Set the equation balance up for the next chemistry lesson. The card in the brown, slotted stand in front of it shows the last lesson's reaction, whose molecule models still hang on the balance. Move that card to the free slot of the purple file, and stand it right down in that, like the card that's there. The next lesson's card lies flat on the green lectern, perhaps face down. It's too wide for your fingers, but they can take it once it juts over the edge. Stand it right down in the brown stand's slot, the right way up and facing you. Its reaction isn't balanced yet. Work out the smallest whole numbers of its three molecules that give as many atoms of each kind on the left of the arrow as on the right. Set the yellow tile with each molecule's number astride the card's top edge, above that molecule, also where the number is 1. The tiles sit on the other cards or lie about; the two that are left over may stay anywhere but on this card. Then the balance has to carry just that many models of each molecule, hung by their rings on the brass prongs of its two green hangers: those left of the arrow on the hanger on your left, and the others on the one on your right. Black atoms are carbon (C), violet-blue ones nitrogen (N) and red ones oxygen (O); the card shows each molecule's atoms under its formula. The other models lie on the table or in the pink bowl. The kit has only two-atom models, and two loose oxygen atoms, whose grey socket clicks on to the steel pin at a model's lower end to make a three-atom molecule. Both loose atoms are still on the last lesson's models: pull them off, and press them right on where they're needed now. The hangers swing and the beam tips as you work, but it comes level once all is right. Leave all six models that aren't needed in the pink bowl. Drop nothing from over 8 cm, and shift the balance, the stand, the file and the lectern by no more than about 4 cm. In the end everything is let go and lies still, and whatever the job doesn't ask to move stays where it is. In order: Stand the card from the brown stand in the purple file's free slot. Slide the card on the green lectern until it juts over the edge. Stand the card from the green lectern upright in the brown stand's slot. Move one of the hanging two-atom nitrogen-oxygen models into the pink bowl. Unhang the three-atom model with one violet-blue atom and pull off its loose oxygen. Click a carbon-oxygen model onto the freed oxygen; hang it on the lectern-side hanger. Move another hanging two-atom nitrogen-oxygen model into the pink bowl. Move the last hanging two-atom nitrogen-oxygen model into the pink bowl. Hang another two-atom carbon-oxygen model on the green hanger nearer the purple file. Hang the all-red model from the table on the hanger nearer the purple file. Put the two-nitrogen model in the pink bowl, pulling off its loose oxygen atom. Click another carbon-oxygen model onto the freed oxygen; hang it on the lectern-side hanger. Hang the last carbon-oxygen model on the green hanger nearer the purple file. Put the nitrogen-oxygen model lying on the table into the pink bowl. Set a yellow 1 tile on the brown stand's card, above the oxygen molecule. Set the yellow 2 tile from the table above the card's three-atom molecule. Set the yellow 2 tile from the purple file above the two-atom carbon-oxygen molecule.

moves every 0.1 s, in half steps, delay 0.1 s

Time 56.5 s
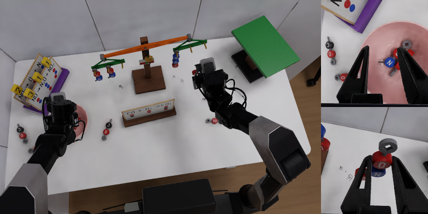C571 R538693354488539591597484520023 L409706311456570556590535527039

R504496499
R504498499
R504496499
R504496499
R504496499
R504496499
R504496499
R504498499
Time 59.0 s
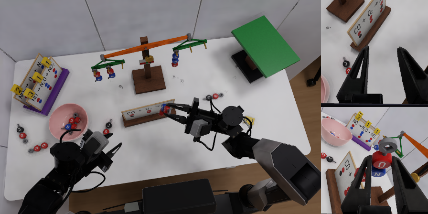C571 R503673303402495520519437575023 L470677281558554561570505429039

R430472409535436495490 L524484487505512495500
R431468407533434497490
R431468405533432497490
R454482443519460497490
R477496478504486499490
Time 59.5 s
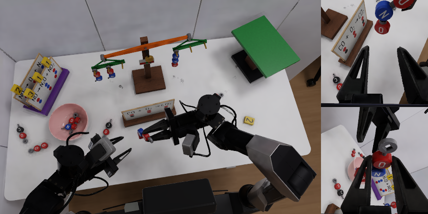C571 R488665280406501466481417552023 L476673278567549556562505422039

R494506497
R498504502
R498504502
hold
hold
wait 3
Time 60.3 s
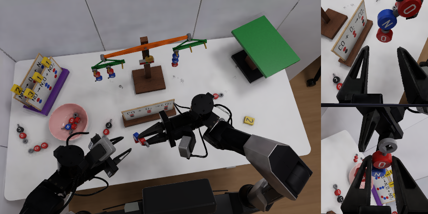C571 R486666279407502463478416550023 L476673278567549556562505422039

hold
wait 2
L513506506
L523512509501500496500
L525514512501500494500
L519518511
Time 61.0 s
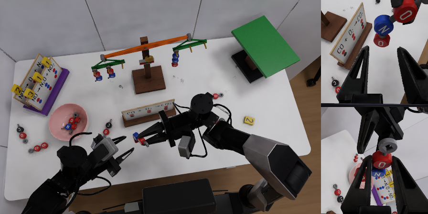C571 R486666279407502463478416550023 L478674278568547556562505421039

L515512510
L513510508
L513508510
L513510510
L513510510
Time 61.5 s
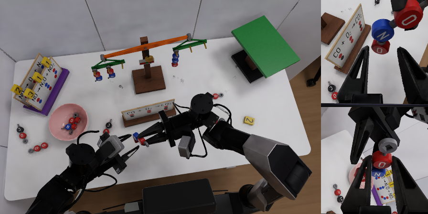C571 R486666279407502463478416550023 L482676280568547556562504421039

L507506507
L503502505
hold
L502500502500498498461
L502502502500498498461
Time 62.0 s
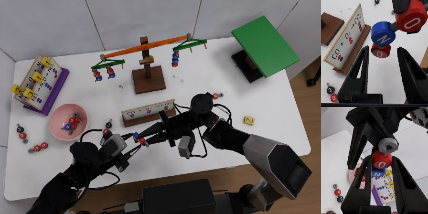C571 R486666279407502463478416550023 L483677281568547556562504422033

L500502500500500500475
L500500500500500500477
L500498500500500500477
L500498500500500500477
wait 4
R500492500 L500508500
R502484502 L498516500
R504476501 L496522497
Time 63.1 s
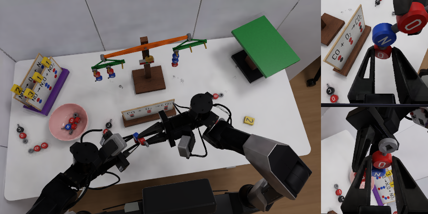C571 R486666279407503463477417551023 L483678282568546557562504422025

R504472501 L496526497
R504470501 L497530495
R506466499505500505490 L495534495495500503490
R506462499507500507490 L495536493493500505490
R506462499507500507490 L495536493493500505490
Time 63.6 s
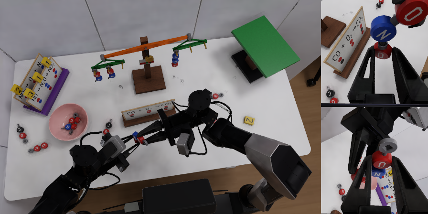C571 R486664279408504462475418552023 L482681281568545558563504422025

R506478501 L498518498
R504486503 L500512500
R504490501 L500508502
R504494499
R504496501
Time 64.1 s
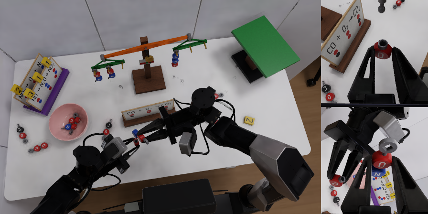C571 R486659279407503462477417550023 L482685281568547557563504422025

R504496501
R502498500
R502498498
hold
hold
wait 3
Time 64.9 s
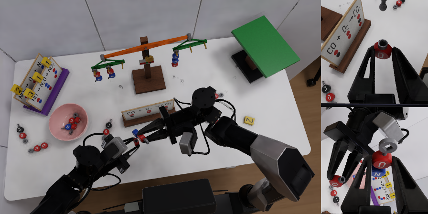C571 R487659279407503462477417550023 L482685281568547557563504422025

hold
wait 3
R522540513506510473490
R543578526512522443490
R560590535514528429490
R570598534518530422490
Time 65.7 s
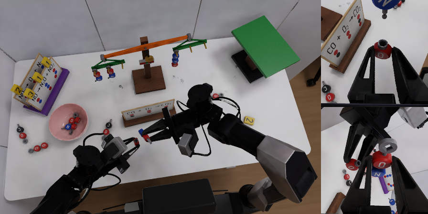C571 R490668282407523470464420548023 L482685281568547557563504422025

R574606535518530418490
R568602532516526421490
R558594531515524427490
R550600530514524429490
R549602525512522431490
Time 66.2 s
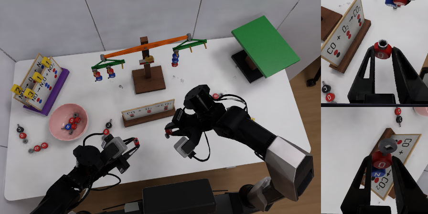C571 R508691292438579501432446551023 L482685281568547557563504422025

R549602523512522431490
R549602525512524429490
R549604523512524429490
R545608523510522431490
R545610521508520432490
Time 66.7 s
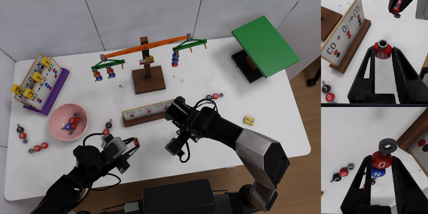C571 R523713300495597522425482563023 L482685281568547557563504422025

R527604512502512456490
R510596501500504476490
R504572499499502490490
R501548496
R500526498498500498515
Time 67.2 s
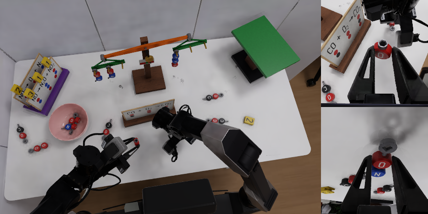C571 R528733302523594524427500569023 L482685281568547557563504422025

R502512498498500498515
R500506498500500498513
hold
hold
hold
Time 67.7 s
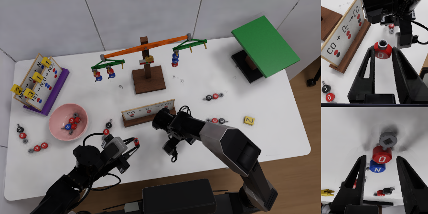C571 R528734302523594524427500569037 L482685281568547557563504422025

hold
R493474493
R486444486
R493442495505526509500
R505456505508552517500
R522474513510564518500
R531482521510570518500
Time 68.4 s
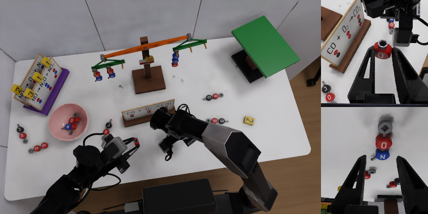C571 R528727300524595522445495584037 L482685281568547557563504422025

R534488519510572518500
R536488517510572518500
R536488515508572515500
R536486517508574515500
R534488517508572515500
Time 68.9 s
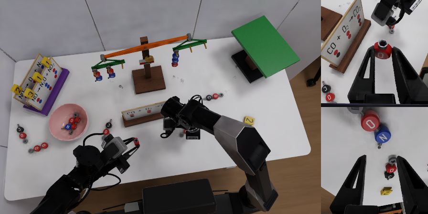C571 R535725304522596515508483598037 L482685281568547557563504422025

R534488515508572515500
R536488513508574513500
R536486513508574513500
R535488511508574513500
R535488511506574511500
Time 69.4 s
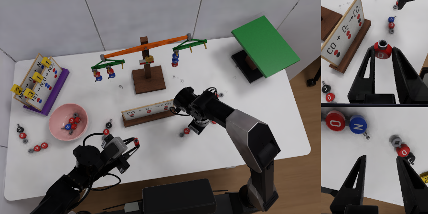C571 R542723306518598509568481571037 L482685281568547557563504422025

R532488515506574511500
R529490520506574511500
R525492526506574511500
R521494533507574509500
R518498541505574509500
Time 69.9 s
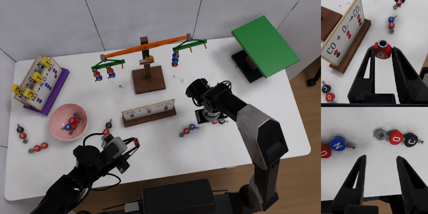C571 R548721310513599504598486512037 L482685281568547557563504422025

R515500547505574509500
R516510555503574508500
R516512559503574508500
R519516561501574508500
R519518561501574508500
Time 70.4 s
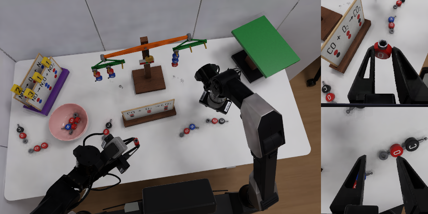C571 R551721322507600503586495449037 L482685281568547557563504422025

R525522562501574506500
R527522561499574506500
R532524559499574508500
R534526558499574508500
R525520534497544504500
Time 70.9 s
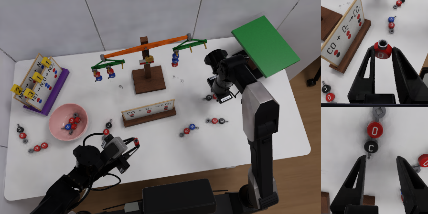C571 R556724336501600502536502407037 L482685281568547557563504422025

R514512514498514500500
R504504503
hold
hold
hold
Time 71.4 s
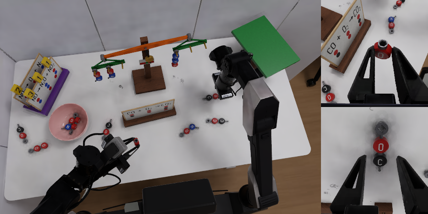C571 R559726339500600501523501403037 L482685281568547557563504422025

hold
R496526499
R492552497
R495560491
R499548494
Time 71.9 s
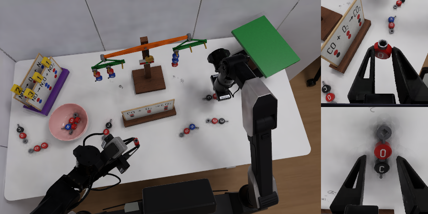C571 R558733339500600501523501403037 L482685281568547557563504422025

R500526498
R500510498
R500500498500500498462
R500500500500500498462
R498500500500500500476
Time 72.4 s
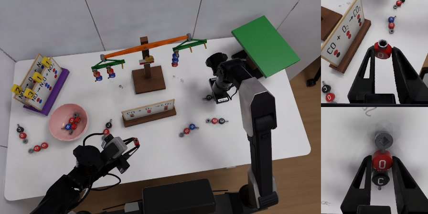C571 R558737339501600501523500403023 L482685281568547557563504422025

R498500500502500500477
R500500500502500500477
R500498498500500500477
R500478498
R500460500
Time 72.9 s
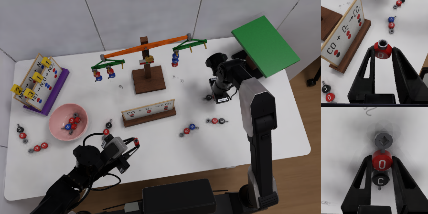C571 R558737338501600501523500403023 L482685281568547557563504422025

R497448504
R497446504
R497466504
R498486502
hold
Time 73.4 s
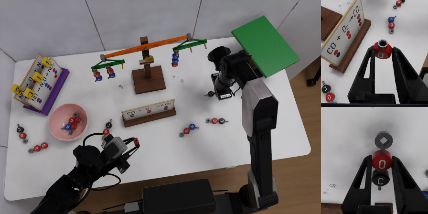C571 R558727339501600501523501403023 L482685281568547557563504422025

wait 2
R472478484517476511490 L510496501485500482490
R444458468533454521490 L522492501471498463490
R428430451542444528490 L523494507468496457490
R424408452548444531490 L525496506468496457490
R428410453548444531490 L523496507468496459490
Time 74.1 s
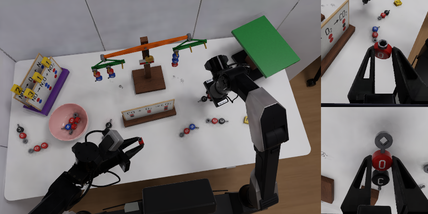C571 R548723334486598517549522415023 L486683281578538549560473425025

R428418451546444531490 L525496506468498459490
R430422451546444531490 L514498504481498475490
R430424451544444531490 L504504503495500493490
R431426449544444529490
R430428451544444529490
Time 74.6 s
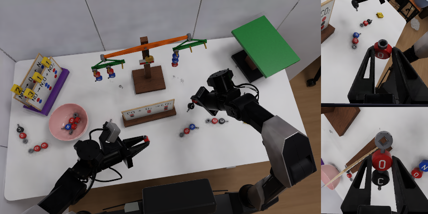C571 R530707323449579533569561461023 L490683282585528545553448433025

R431430449544444529490
R430434451542444528490
R431436449542444528490
R432438452542444528490
R432440452540444528490
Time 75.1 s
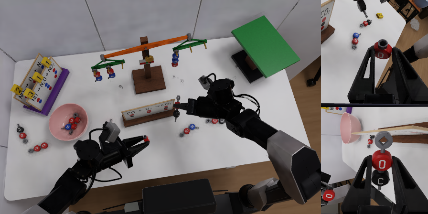C571 R512692312418552524556580521023 L490683282585528545553448433025

R430442453540444528490
R430444453540444528490
R428446455541444526490
R427450457539446526490
R425450457539444526490
